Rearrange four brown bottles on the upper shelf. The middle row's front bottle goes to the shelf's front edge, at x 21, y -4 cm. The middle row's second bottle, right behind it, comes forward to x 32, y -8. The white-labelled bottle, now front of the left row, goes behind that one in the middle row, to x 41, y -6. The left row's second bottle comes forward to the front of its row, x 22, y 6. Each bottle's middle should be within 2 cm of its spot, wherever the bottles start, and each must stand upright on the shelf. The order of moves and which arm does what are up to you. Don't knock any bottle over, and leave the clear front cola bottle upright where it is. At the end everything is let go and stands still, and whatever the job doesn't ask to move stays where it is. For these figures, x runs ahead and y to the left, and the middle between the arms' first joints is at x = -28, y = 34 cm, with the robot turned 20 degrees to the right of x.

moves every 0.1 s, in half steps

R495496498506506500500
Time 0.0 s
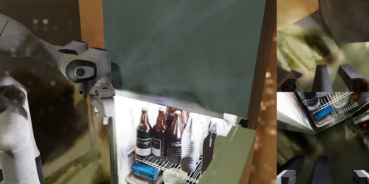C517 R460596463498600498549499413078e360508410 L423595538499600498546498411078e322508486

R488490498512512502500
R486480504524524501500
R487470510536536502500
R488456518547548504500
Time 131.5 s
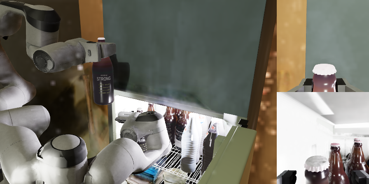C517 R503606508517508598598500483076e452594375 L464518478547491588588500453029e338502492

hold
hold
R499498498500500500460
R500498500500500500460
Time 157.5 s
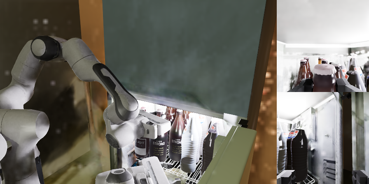C517 R536634428598497519519500402078e407596347 L526601492571491570571501429029e408526494

R498500496 L505518491
R498500496 L501518493
R497500497 L501518493
L501516493
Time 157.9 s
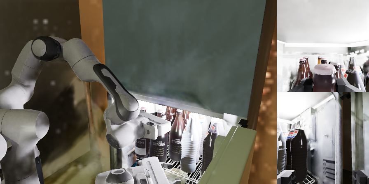C517 R535634428598497519519500402078e406596346 L526602492571492570570501429029e409526494

L500512494
L498508494
L497502497
L496498500
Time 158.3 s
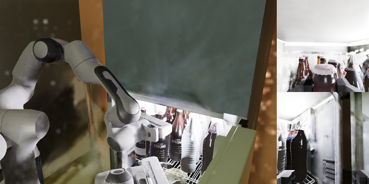C517 R535634428598497519519501402078e406596346 L527604491570491571571501430029e410528494

L494496502
L495496504
L495498504
L496498502
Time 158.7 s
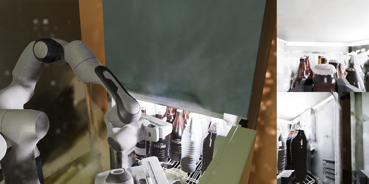C517 R535634428598497519519500402078e406597346 L527604491569492572572500431029e411528494

L496498502
L496496502
L500506504
L503516507
L503526507
L503536507
L503544507
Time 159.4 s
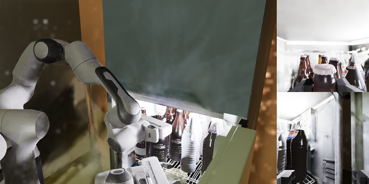C517 R535634428598497519519500402078e406597346 L527605492569492572572501431029e411529494

L503548507498500501490
L506542504498502501540
L505542502498502501540
L505544502496502502540
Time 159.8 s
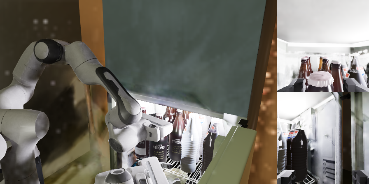C517 R535634428598497519519500402078e406597346 L527603492567489573574500432061e411529494

L500558500496504506527
L496570502495506509508
L492574501496506510505
L492572501496506510500
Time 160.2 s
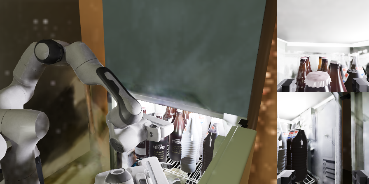C517 R535634428598497519519500402078e406597346 L528605492568491573573500432077e412530494

L494558502496504506500
L496534502
L492508492
L487490484
